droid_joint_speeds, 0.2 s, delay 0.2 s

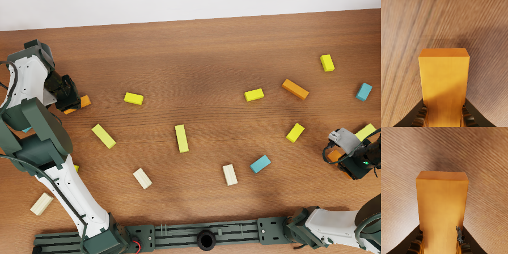R joints -46 90 50 -50 0 -79, 170 -425 43, 0 -1 -100, 55 -84 1, 28. L joints 20 137 113 -67 1 -92, 429 403 31, 0 -3 -100, 92 39 -1, 28. Camera 54 31 787, 33 -1 -94, -6 -100 -1

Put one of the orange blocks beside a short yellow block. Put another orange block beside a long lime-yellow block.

[0.91, -0.11, -0.17, -0.10, 0.02, 0.39, 1.00, -0.27, -0.35, -0.68, 0.24, -0.01, -0.03, 1.00]
